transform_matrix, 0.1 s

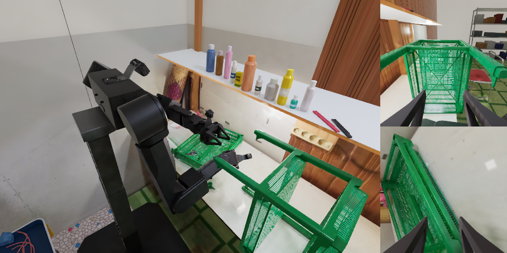R 463 -185 131, 53 44 -73, -29 -71 -64, 42. L 318 -249 385, 8 -100 1, -100 -8 1, 51. Camera -181 -690 900, 49 66 -56, 80 -59 0
right matrix: 0.798 -0.291 0.527 0.463 -0.549 -0.713 0.436 -0.185 0.249 -0.638 -0.729 0.131; gripper: 0.042
left matrix: 0.004 -0.997 0.082 0.318 0.015 -0.082 -0.997 -0.249 1.000 0.005 0.015 0.385; gripper: 0.051

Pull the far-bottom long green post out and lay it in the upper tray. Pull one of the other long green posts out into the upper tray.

right matrix: 0.720 -0.422 0.551 0.466 -0.648 -0.693 0.315 -0.216 0.249 -0.584 -0.773 0.126; gripper: 0.043
left matrix: -0.002 -0.995 0.103 0.354 0.008 -0.104 -0.995 -0.242 1.000 -0.001 0.008 0.385; gripper: 0.052
